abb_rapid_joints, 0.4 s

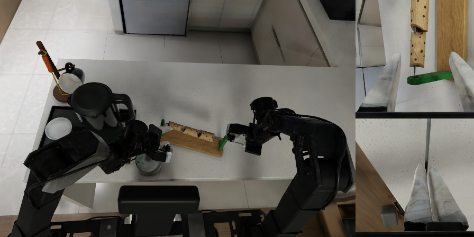R joints 0 110 -61 31 -1 -74, 314 -335 108, 14 0 -99, 95 -27 14, 3. L joints -47 126 -47 -52 -10 74, 332 -40 131, 48 -74 -47, -56 16 -81, 55. Camera -5 -3 871, 48 -9 -87, -2 -100 9
T_ROB_R: MoveAbsJ [0.2,110.1,-60.6,31.5,-0.9,-74.4], vmax, fine, tool0;
T_ROB_R: g_MoveTo 2.8;
T_ROB_L: MoveAbsJ [-46.7,126.2,-46.8,-51.7,-10.2,73.9], vmax, fine, tool0;
T_ROB_L: g_MoveTo 54.7;

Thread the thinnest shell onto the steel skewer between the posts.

T_ROB_R: MoveAbsJ [1.7,110.4,-61.2,31.5,-1.2,-73.1], vmax, fine, tool0;
T_ROB_R: g_MoveTo 0.0;
T_ROB_L: g_MoveTo 55.6;
